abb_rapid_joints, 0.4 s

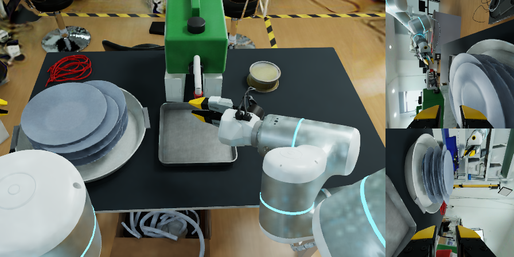R joints -60 70 -60 141 -24 120 -111, 645 13 207, 47 84 -28, 14 24 96, 25. L joints 93 103 32 83 14 -2 124, 633 506 225, 21 -93 -32, -6 31 -95, 24. Camera 57 38 845, 63 -2 -78, -2 -100 1
T_ROB_R: MoveAbsJ [-59.7,70.1,-59.5,141.3,-24.5,119.9,-111.3], vmax, fine, tool0;
T_ROB_R: g_MoveTo 25.3;
T_ROB_L: MoveAbsJ [92.9,102.6,31.9,82.6,13.7,-1.6,124.4], vmax, fine, tool0;
T_ROB_L: g_MoveTo 24.1;

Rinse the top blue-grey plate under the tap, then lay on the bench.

T_ROB_R: MoveAbsJ [-46.8,65.4,-67.1,137.7,-28.5,131.7,-111.0], vmax, fine, tool0;
T_ROB_R: g_MoveTo 24.5;
T_ROB_L: MoveAbsJ [91.7,103.1,32.3,82.7,13.3,-0.3,124.6], vmax, fine, tool0;
T_ROB_L: g_MoveTo 23.9;
